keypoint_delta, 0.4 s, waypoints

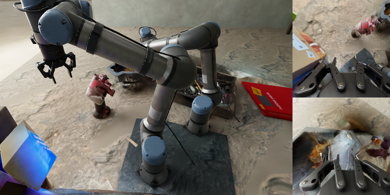R -6 665 1414, 1 87 49, 100 -5 7, 41. L -353 378 614, -9 99 14, 76 -2 65, 61. Camera 892, -1 62 79, 100 1 0

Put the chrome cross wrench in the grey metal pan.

R609423502498510476486509490 L500500500503500503497500497
